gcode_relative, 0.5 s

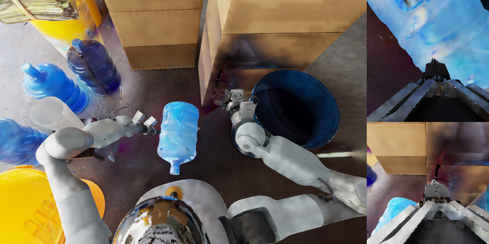R 507 -338 632, 88 -11 -46, -12 -99 0, 0. L 494 15 247, 0 -54 -84, -78 -52 34, 0. Camera 141 -37 1352, 33 -9 -94, -22 -98 2

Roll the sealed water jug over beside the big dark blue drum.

T2 G91 G1 X-6.7 Y-15.0 Z-7.6
